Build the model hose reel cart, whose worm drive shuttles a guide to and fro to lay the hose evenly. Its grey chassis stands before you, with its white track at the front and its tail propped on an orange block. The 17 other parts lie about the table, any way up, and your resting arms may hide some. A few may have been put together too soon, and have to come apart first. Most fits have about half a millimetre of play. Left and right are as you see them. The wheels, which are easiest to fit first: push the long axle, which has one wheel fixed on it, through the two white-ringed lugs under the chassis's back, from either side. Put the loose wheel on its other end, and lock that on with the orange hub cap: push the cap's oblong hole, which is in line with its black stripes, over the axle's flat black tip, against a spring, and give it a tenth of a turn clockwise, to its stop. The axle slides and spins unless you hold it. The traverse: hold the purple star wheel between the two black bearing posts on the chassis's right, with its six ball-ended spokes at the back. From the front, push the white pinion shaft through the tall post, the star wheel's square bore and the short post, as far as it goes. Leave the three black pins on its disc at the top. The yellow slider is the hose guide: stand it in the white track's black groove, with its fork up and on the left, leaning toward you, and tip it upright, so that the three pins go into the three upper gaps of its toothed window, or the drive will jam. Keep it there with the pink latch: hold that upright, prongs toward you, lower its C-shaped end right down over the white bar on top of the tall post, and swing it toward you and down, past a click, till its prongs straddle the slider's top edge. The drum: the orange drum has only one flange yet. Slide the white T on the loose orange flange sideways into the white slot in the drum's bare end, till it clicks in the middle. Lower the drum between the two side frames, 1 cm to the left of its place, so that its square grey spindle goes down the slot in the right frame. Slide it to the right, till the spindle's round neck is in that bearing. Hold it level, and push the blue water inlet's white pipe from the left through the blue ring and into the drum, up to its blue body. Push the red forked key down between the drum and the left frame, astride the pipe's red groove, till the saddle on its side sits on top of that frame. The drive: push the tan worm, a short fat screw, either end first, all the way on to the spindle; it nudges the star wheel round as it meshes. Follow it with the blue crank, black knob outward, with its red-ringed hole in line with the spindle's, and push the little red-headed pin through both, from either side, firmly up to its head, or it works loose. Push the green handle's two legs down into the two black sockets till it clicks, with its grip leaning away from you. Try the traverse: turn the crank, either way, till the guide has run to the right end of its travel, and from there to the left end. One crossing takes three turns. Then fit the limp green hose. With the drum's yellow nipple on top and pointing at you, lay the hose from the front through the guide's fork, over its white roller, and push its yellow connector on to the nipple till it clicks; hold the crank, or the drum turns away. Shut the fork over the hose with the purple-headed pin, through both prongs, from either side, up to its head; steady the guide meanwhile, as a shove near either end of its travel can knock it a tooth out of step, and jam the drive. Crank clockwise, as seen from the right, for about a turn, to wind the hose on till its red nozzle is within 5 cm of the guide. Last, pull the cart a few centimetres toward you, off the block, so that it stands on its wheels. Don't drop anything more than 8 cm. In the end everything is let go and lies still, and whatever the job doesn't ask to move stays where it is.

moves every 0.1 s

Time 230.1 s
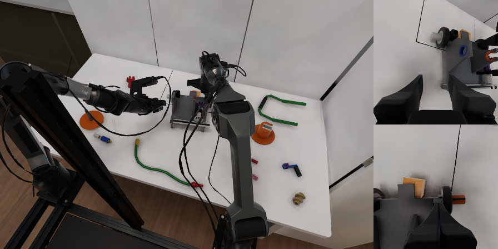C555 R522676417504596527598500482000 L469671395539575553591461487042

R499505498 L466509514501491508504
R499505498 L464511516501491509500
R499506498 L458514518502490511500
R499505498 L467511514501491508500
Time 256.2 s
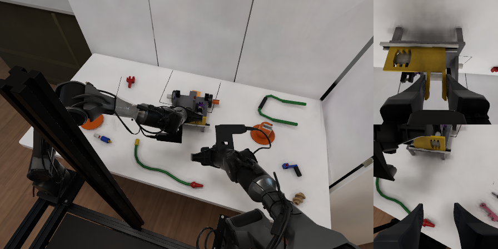C555 R520659338482581555598515510049 L495667387513571569401502517032

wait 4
R510506498496495497500 L500499500500500499514
R513507497496494496500 L500499500500500499507
R522512494492489494500 L500499500500500500505
R528516492489486493493 L498491488
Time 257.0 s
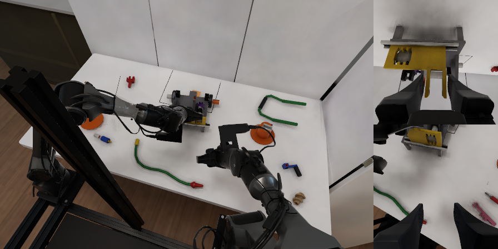C555 R526662338483585550598510517048 L495666386514571569401503517039

R533518491488482492493 L497481477
R521511494492486495500 L496483480
R521510494492485495500 L492484482500497500500
R527513494490485494500 L488485484500495499500
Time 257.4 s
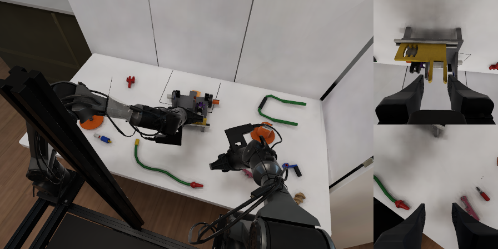C555 R535668335483592536595505532043 L495660380515571569402505517039

R534515493489482493493 L481489490498488495500
R535517491488481492493 L476495497497482491500
R536517490488480491493 L472501502496478489500
R537518490487480491500 L471504503496477489500
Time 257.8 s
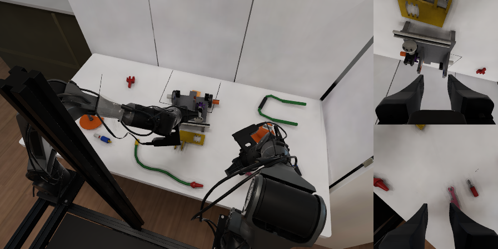C555 R546674333487597521587501549034 L490656378512572568401515501039

R538518490487481491494 L471504504496477489500
R539518490487481491500 L471503505496477489500
R539517489487481491494 L472503506496477488500
R539517489487481490500 L472503506496476488500
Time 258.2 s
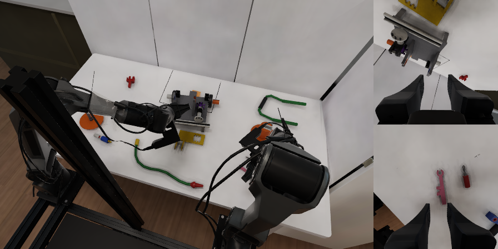C555 R557680331493600507576500565028 L483656378507574567406527480039

R527511492491487494500 L472503505496476488500
R515505495495493497500 L471503504496476489500
R506500498 L471503504496477489500
R502499499 L471503504496477489500
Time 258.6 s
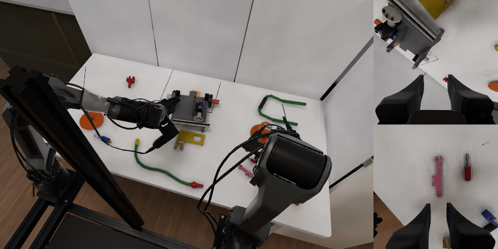C555 R563683329498600499568502573026 L475656379501577564420539455039

R502499499 L471503504496476488500
R502499499 L472502504496476488500
L472503504496476488500
L472503504496477489500
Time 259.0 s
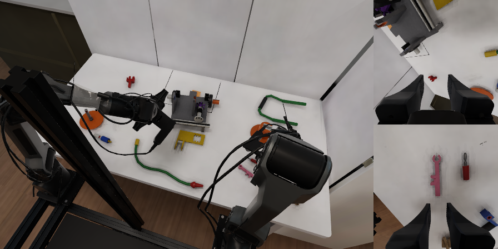C555 R564682329499600500568501573026 L468656379498579561437546438039

L472503504496477489500
L472503503496477488500
L472503503496477488500
L473503503496477488500
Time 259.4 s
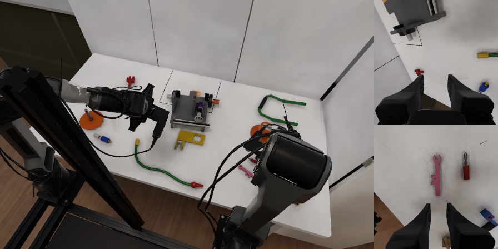C555 R564682329498600499568502573026 L459656380494582556463551422039

L475504503496477487500
L476504503496477487500
L476504502496477487500
L477503502496478487500
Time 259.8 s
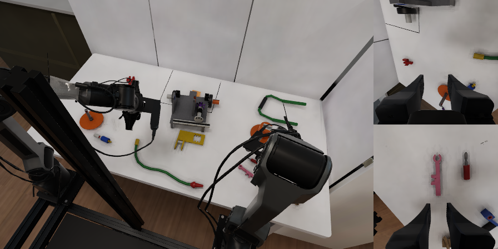C555 R564682329498600499568502573026 L452655380492585551491551414039

L477503502496478487500
L477503502496478487500
L477504502496478487500
L477504502496478486500
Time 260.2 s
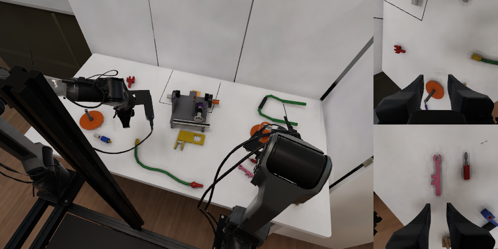C555 R564682329498600499568502573026 L445655381493588547518547413038

L478503502496478486500
L478503502496477486500
L478503502496477487500
L478503502495478487500
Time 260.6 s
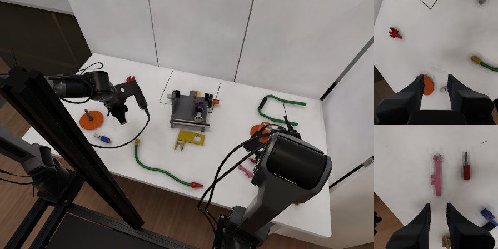C555 R564682329498600499568502573026 L438655381496591542545539419038

L478503502495478487500
L478503501496478486500
L479503501496478486500
L479503502496478486500
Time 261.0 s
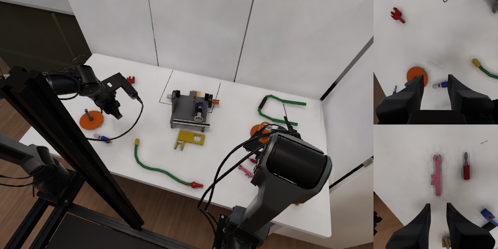C555 R564682329498600499568502573026 L431654382500593538567528431038

L479503502496478487500
L479503502496478487500
L480503501496479488500
L483503501497482489500
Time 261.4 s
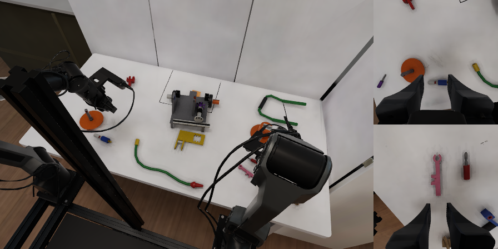C555 R564682329498600499568502573026 L424654382505594535584515448038

L486503501497485490500
L491503501498490493500
L493503501498492495500
L493503501499492495500
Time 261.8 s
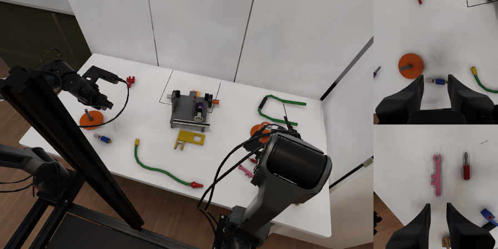C555 R564682329498600499568502573026 L422654382508594533591507458038

L492503501499491495500
L490503501498491495500
L491503502498491495500
L494503501499494496500
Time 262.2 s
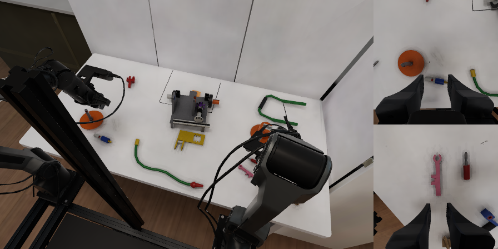C555 R564682329498600499568502573026 L419654383510594533594502467038

L497503500499497498500
L499503500
L499503501
L499503501
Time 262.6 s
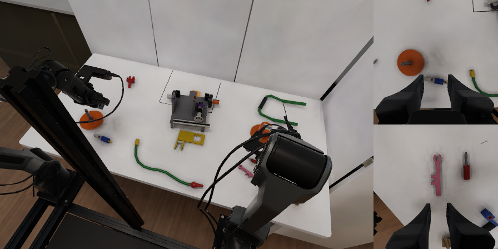C555 R564682329498600499568502573026 L419654383510594533595501468038

L499503501
L499503501
L499503500
L500503500
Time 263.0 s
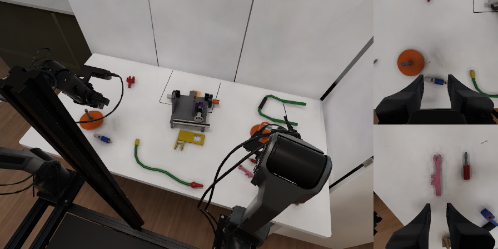C555 R564682329498600499568502573026 L419654383511594533595500469038

L500502500
hold
hold
R499507500
R499515500
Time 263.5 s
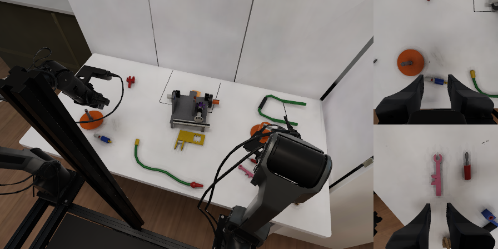C555 R564683329498600498568503573026 L419654383510594532595500469038

R500521501
R499524501
R499524500
R499524500
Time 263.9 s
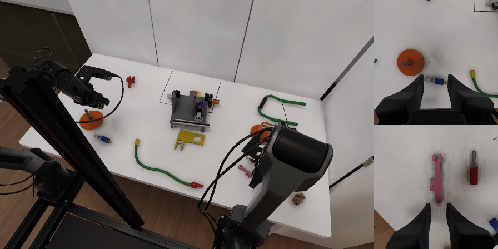C555 R564691329498600498569503573026 L419654383510594532595500469038

R499516500
R499508500
R498503500
R498502499
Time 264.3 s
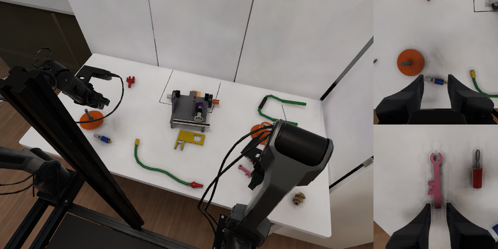C555 R564693329498600498568503573026 L419654383510594532595500469038

R498502499501500500474
R498502499501500500474
R498501499501500500488
R498501499500500500491
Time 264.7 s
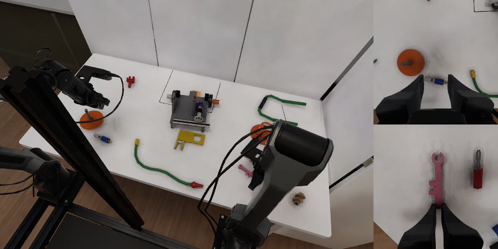C555 R564693329498600499568502573009 L419654383510594532595500469038

R498501499500500500491
R498501499500501500491
R498486499
R499470499
R499473499
R499483500
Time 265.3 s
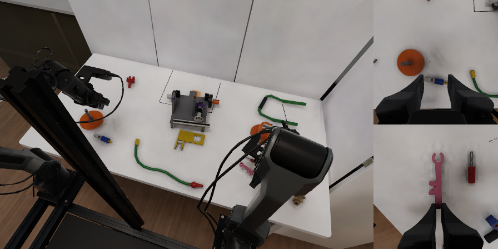C555 R564688329498600499568502574009 L419654383510594532595500469038

R500493501
R500496502
R501496502
R501496502
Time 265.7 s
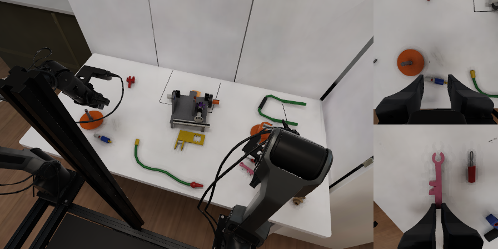C555 R564687329498600499568502573009 L419654383510594532595500469038

R501497502
R501498501
hold
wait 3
R485497505501499504491 L500491500
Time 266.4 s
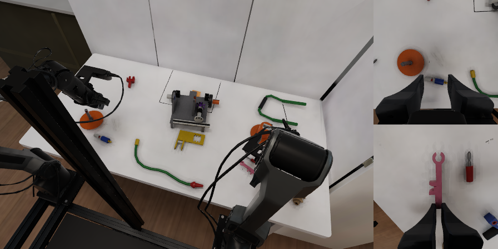C555 R564686329498600499568502573009 L419654383510594532595500469038

R471493509501499509491 L500481499
R460491512501498513491 L501473499
R455490512501498514491 L500468499
R454490512501498515491 L500466498
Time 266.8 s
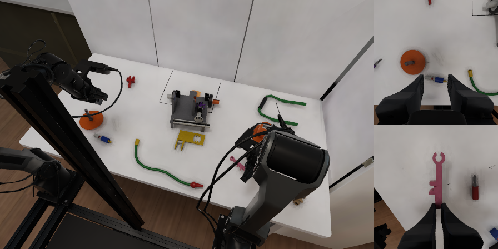C555 R554684332488599500567508573009 L418649383510594532595501470038

R455490512501498514491 L500467497
R455490512501498515491 L507474494499500497500
R455490512501498515491 L514481491498500495500
R455490511501498515491 L518486489497499494500
